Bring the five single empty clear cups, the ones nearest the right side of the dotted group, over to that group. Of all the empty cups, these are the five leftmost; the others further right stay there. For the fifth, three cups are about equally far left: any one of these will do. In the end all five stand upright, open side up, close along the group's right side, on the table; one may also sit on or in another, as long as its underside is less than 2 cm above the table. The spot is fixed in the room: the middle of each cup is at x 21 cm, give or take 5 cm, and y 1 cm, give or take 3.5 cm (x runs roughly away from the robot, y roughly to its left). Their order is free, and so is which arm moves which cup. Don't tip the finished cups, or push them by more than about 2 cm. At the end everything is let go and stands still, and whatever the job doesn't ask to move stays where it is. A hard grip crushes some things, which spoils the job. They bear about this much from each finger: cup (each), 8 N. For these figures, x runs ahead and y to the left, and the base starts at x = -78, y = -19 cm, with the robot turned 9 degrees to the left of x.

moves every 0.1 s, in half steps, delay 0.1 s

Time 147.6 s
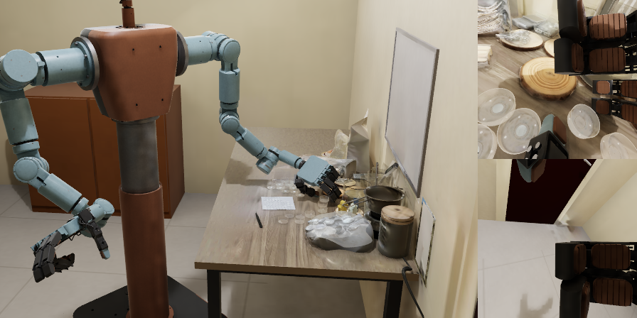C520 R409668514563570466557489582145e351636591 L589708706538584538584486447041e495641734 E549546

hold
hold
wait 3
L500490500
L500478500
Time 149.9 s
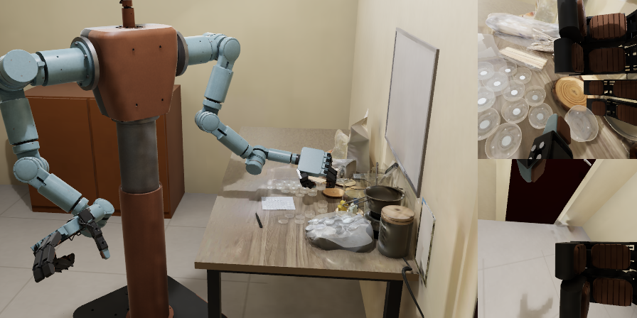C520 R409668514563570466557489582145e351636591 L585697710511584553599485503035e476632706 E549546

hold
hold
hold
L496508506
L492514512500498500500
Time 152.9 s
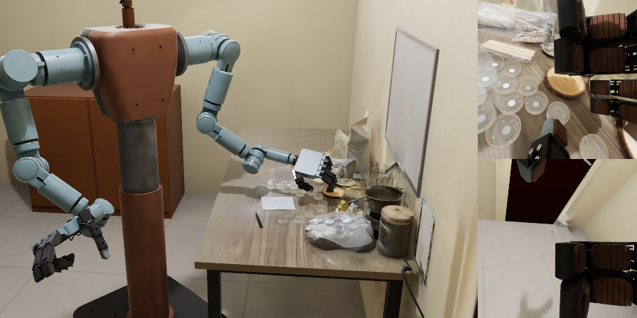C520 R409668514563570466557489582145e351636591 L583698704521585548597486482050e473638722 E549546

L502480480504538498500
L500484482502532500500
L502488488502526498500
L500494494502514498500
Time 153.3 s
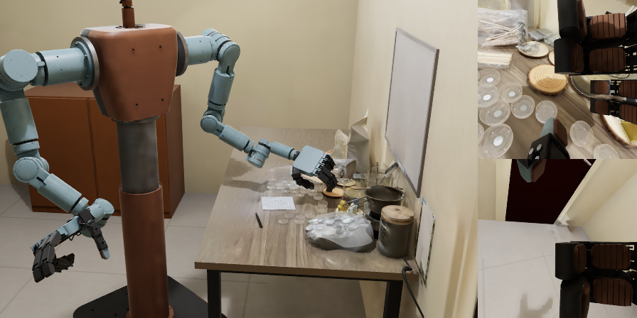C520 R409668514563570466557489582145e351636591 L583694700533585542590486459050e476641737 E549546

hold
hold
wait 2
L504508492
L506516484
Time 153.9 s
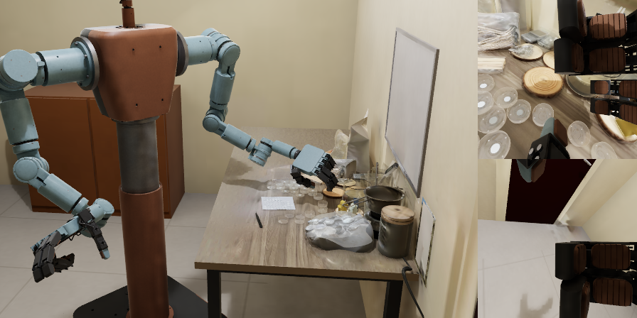C520 R409668514563570466557489582145e351636591 L584695700535583543588486455051e478641740 E549546

L506518482
L506516482
L506518482
L506518482
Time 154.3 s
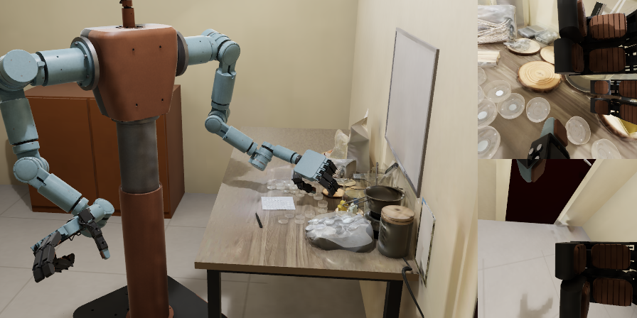C520 R409668514563570466557489582145e351636591 L585699696535583543588486454051e480641736 E549546

L504520488
L502524492
L500526496
L500524498
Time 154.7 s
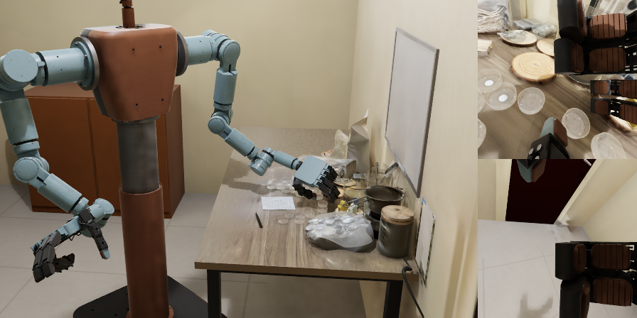C520 R409668514563570466557489582145e351636591 L585705693535584542588486454051e484641733 E549546

L502516500
L502508500
L502502500500500500483
L500500500500500500483
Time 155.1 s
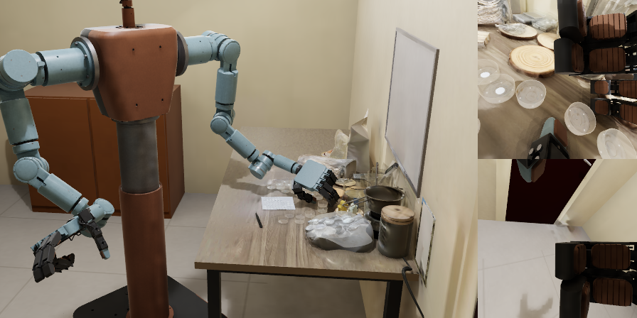C520 R409668514563570466557489582145e351636591 L585707693535584542588486454046e486641731 E549546

hold
hold
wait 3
L500488500
L500478500
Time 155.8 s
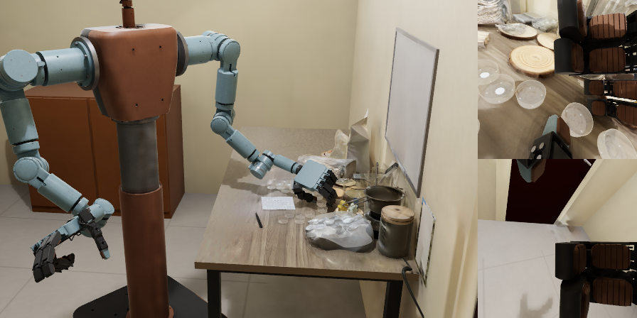C520 R409668514563570466557489582145e351636591 L586705693536584541588485454037e485641732 E549546

L502472498
L500474500
L498474512
L493478524
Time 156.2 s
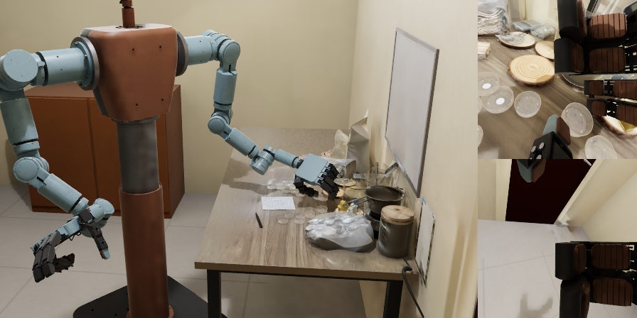C520 R409668514563570466557489582145e351636591 L586700694535584541588485454037e482641734 E549546

L493482526
L493482524
L498490514
L500498504
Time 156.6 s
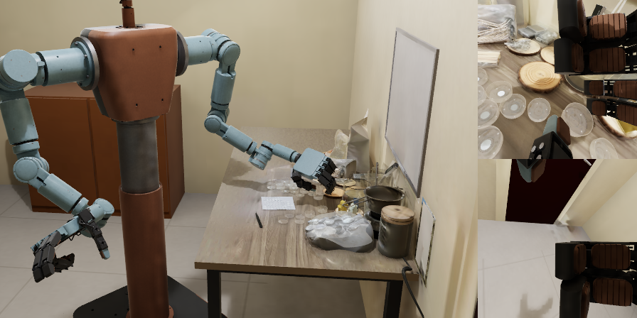C520 R409668514563570466557489582145e351636591 L584696698536584541588485454037e479641738 E549546

hold
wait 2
L498508504
L496516508
L496520506
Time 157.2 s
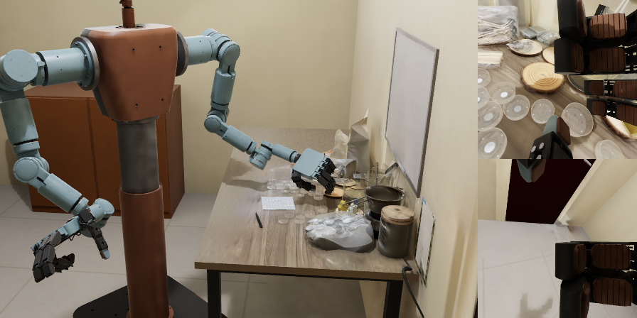C520 R409668514563570466557489582145e351636591 L584698699535584542588486454037e479641739 E549546

L496518504
L498518502
L500520500
L502520498
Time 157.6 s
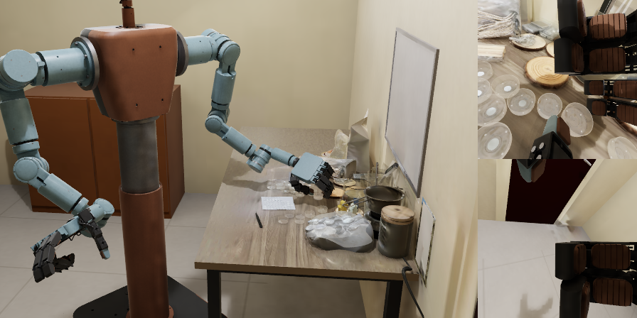C520 R410668514563570466557489582145e351636591 L583703700535584542588486454037e480642738 E549546

L500520500
L500512500
L500508500
L500504500500502500515
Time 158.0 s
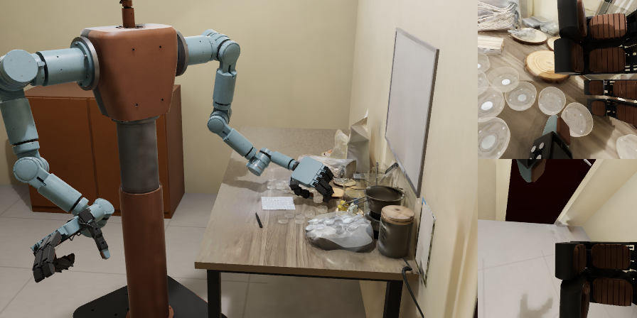C520 R410668514563570466557489582145e351636591 L583706700535584542588487454037e482642736 E549546

L500500498500502502515
L502498500500500500506
hold
hold
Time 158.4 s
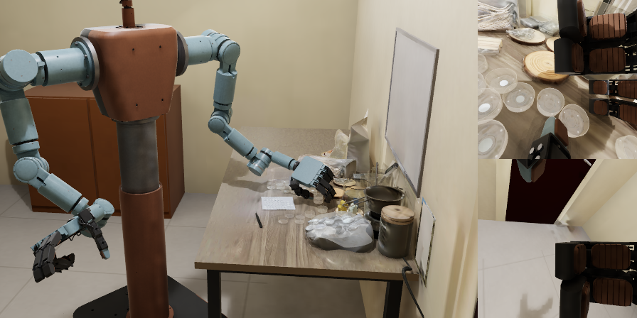C520 R410668514563570466557489582145e351636591 L583706700535584542588486454047e483642737 E549546

hold
L500492500
L500484500
L502480498
L498482500
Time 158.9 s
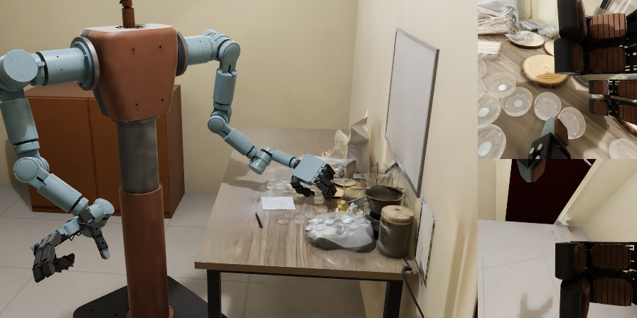C520 R409668514563570466557489582145e351636591 L584703700536584541587485454047e482642738 E549546

L500484494500504500512
L500488488500508500512
L502488484500516500505
L502484480500520500500
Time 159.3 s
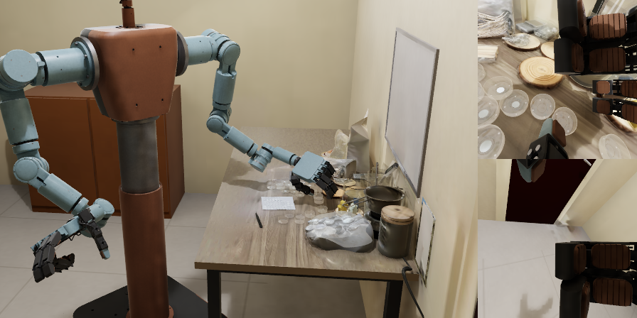C520 R409668514563570466557489582145e351636591 L583700698537584539585486450056e482642740 E549546

L504482480500526498500
L502484480500530498500
L504484482502530498500
L504484480502530500500
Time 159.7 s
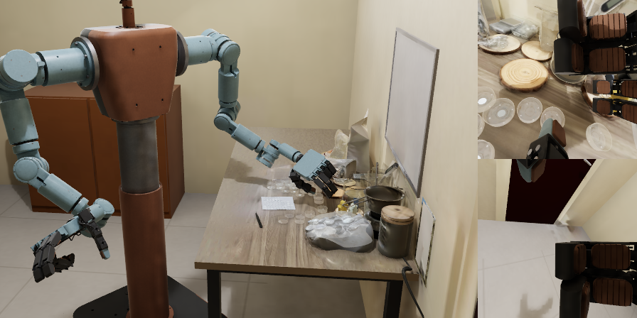C520 R409668513563570466557489582145e351636591 L583697693544584531574486434057e490641748 E549546

L506484480500530500500
L506482480500532498500
L504484482500528498500
L504488488500522498500
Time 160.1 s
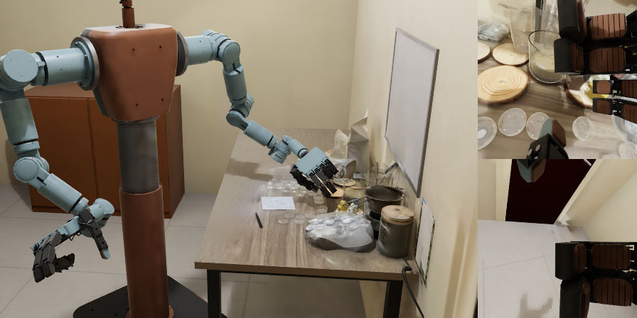C520 R410668513563570466557489582145e351636591 L584694688551584518554486417057e503638752 E549546

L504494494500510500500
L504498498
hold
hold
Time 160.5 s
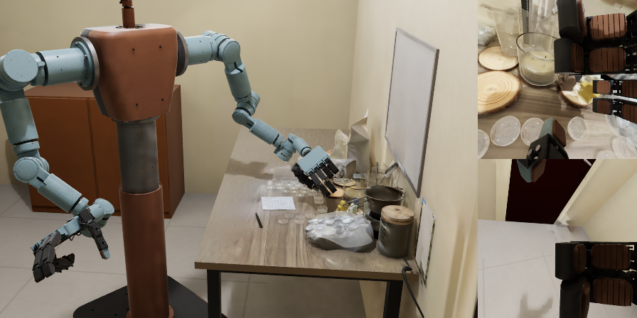C520 R409668513563570466557489582145e351636591 L584693687552584516549486414057e508637752 E549546

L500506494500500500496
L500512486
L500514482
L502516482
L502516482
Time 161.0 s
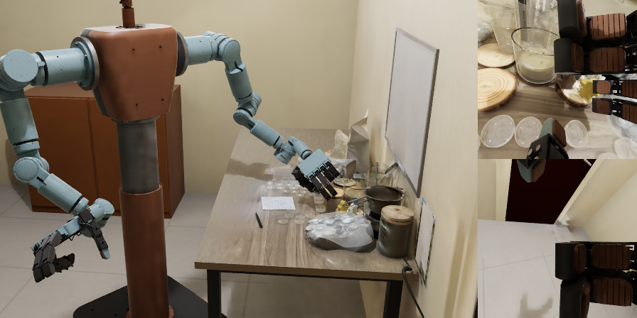C520 R410668513563570466557489582145e351636591 L585696685552584517550486414056e509637749 E549546

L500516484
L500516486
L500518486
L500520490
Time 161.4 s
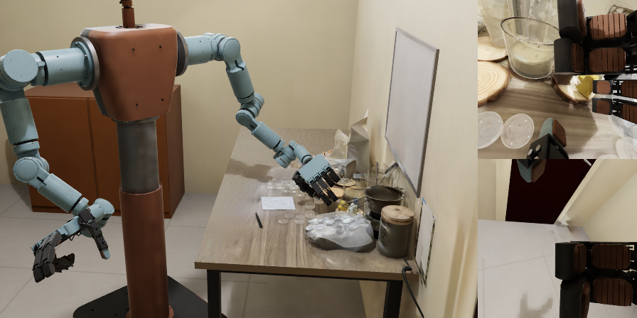C520 R410668513563570466557489582145e351636591 L585700682552584517550486414056e512636744 E549546

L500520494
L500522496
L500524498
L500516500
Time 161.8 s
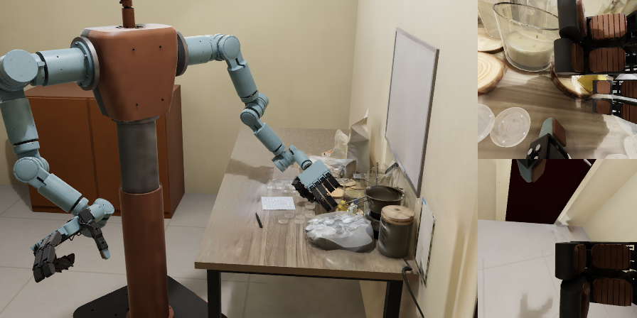C520 R410668513563570466557489582145e351636591 L584705681552584516550486414054e516634739 E549546

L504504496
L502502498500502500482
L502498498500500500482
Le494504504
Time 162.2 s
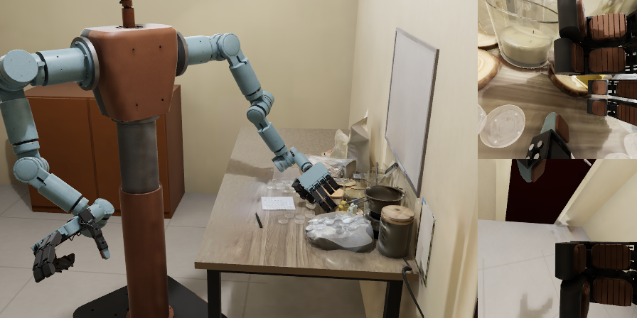C520 R410668513563570466557489582145e351636591 L585706680552584515549485414033e522631734 E549546

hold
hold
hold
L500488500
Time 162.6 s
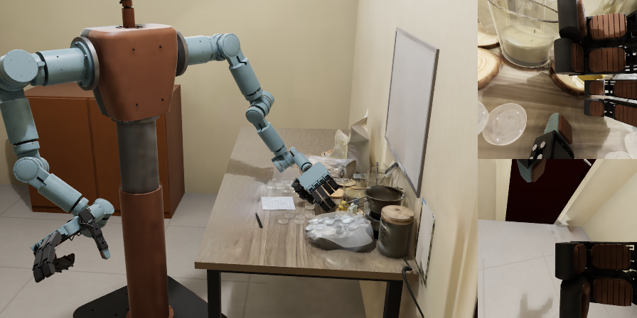C520 R410668513563570466557489582145e351636591 L584706680552584515549486414033e520632736 E549546

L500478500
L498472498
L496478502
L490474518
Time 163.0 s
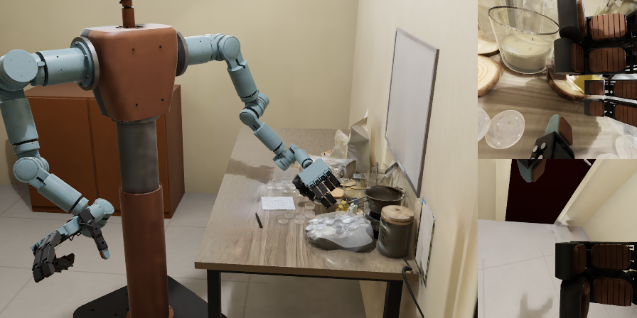C520 R409668513563570466557489582145e351636591 L584702679552584516549486414033e514635743 E549546

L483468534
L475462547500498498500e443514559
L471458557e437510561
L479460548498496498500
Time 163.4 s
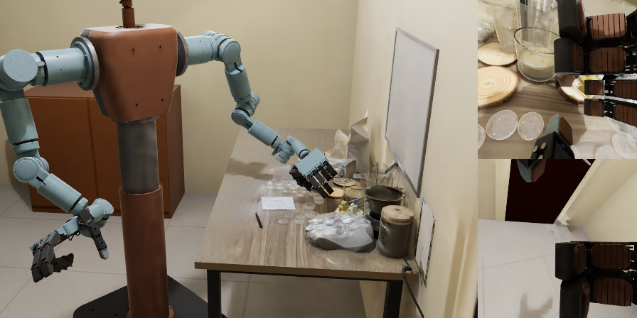C520 R409668513563570466557489581145e351636591 L581693689552584516550485415033e504638754 E549546

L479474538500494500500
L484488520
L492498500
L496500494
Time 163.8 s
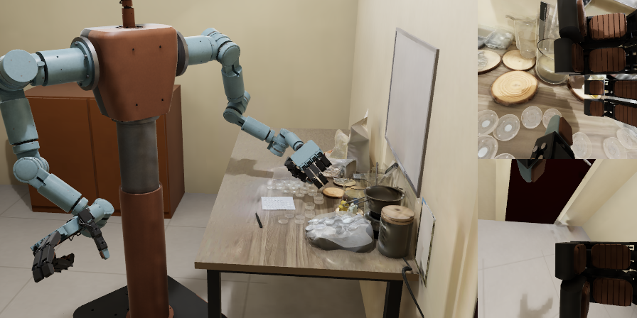C520 R409668513563570466557489582145e351636591 L579690696552583519552486416033e498638761 E549546

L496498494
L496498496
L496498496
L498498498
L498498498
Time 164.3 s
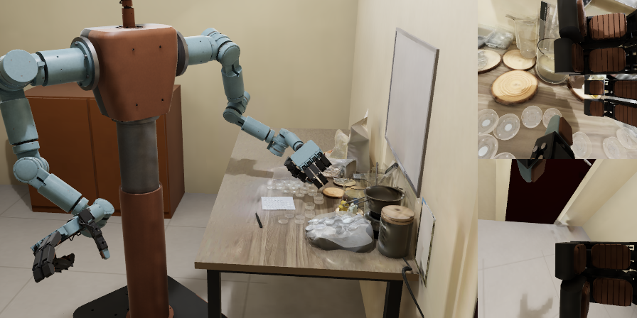C520 R409668513563570466557489582145e351636591 L578690695552584518552486416033e498638761 E549546

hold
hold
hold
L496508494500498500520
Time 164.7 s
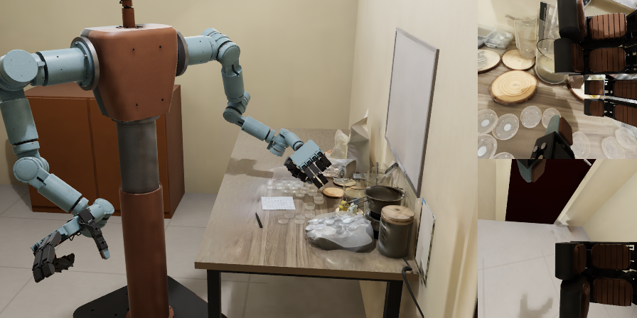C520 R409668513563570466557489582145e351636591 L578689695552584518552486416033e498638761 E549546

L492516486500498500520
L490518484498498502508
L490518484500496500500
L490518484500496500500
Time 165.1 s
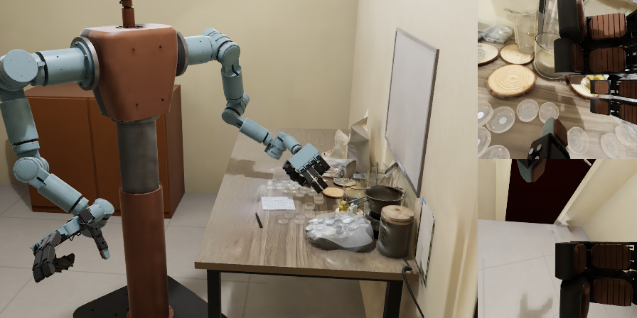C520 R409668513563570466557489582145e351636591 L576693693551584520555486417051e496639758 E549546

L490518486498496502500
L492518486500496500500
L490518486500496500500
L490520488500496502500
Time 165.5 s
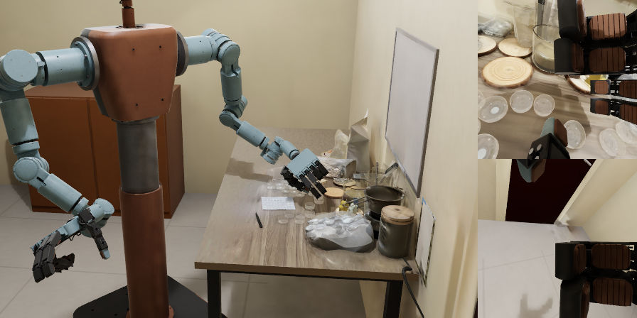C520 R409668513563570466557489582145e351636591 L575697690551584520557486419051e494640754 E549546

L492522490500496502500
L496522492500496500500
L498524494
L498524496
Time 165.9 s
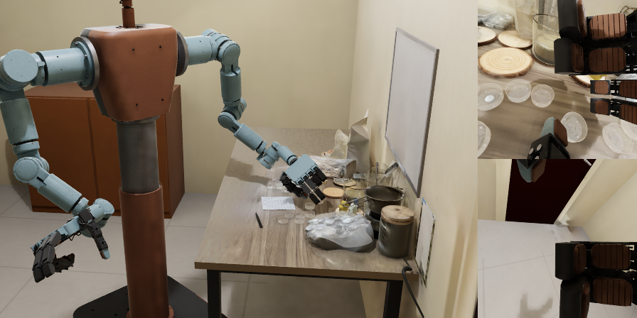C520 R409668513563570466557489582145e351636591 L574703688550583523559487421051e493641750 E549546

L498524500
L500516500
L500508498
L500504500498498500483
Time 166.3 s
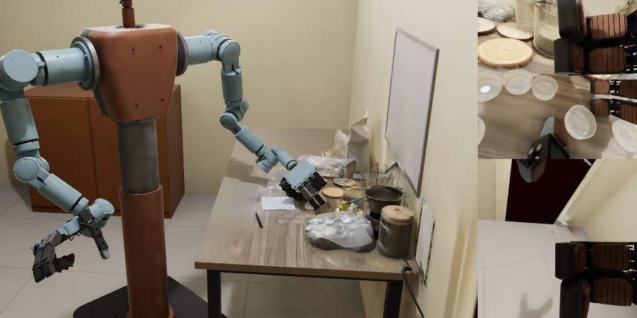C520 R409668513563570466557489582145e351636591 L574707688550584523559487421051e495641748 E549546

L500500500498498500483
hold
hold
hold
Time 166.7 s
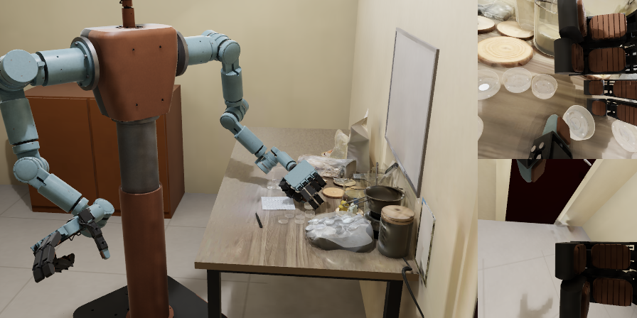C520 R409668513563570466557489582145e351636591 L573707688549584523560486421036e495641748 E549546

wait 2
L500488500
L500478500
L500474500
L500476502
L503472522
